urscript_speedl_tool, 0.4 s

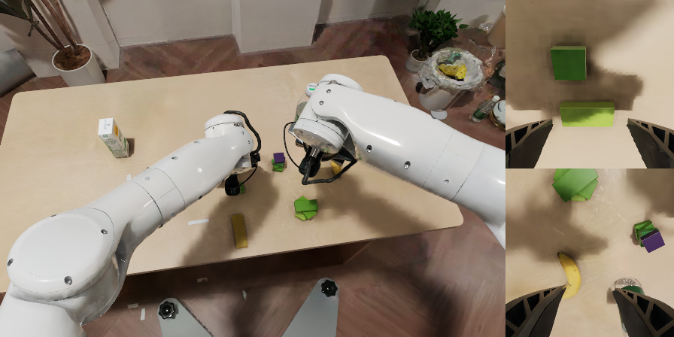R 160 619 381, 17 94 29, -87 0 50, 45. L -58 735 404, -7 94 33, -98 -1 -18, 70. Camera 772, 1 88 48, 100 -1 0

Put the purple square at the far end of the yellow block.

speedl(in_tool([0.008, 0.083, 0.012, -0.15, 0.00, -0.42]), a=5) # right
rq_move(112) # right
speedl(in_tool([-0.014, 0.057, -0.126, -0.06, 0.00, -0.12]), a=5) # left
rq_move(30) # left
